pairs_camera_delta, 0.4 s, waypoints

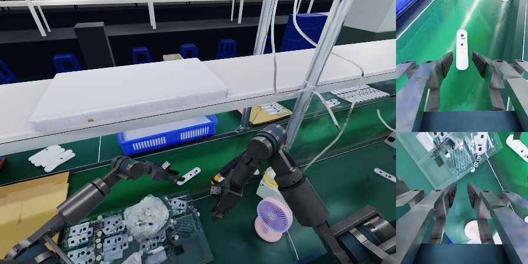R 59 294 674, -23 72 66, 25 -61 75, 24. L -93 221 944, 51 31 81, 66 46 -59, 44. Base. Camera 797, 0 -78 -63

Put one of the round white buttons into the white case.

R: position x=+0 y=+0 z=+0 rotation rx=-0.1 ry=+0.0 rz=-0.1 grip=-1 | L: position x=-2 y=-12 z=-11 rotation rx=-0.3 ry=+0.1 rz=+0.4 grip=+1 | base forward=+0 left=+0 turn_left=+0.0
